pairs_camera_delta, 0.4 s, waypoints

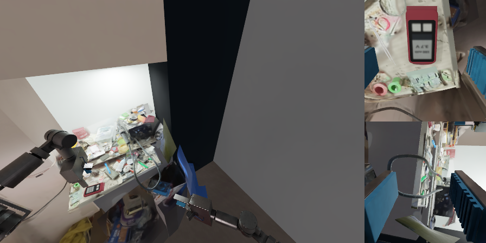R -20 385 606, -89 -6 46, -20 -84 -50, 44. L -508 301 660, -1 82 58, 36 54 -76, 73. Base. Camera 757, 0 -81 -58

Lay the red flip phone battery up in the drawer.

done
